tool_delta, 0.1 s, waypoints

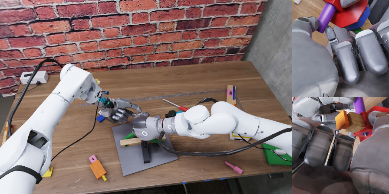R -11 699 457, -14 52 84, 99 1 16, 25, tips -56 -148 230, -55 -183 230, -26 -147 133, -5 -150 127, 11 -158 120. L -21 703 502, 92 16 -36, -18 98 -2, 13, tips -68 157 214, -68 179 215, -34 149 119, -14 153 120, 4 157 115. Camera 873, 0 76 65, 100 0 0

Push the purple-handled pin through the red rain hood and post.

R500501500500500500517t496506502i498495501m500500500r500500500l500500500 L500501501500500500517t496493503i498505502m500500500l500500500
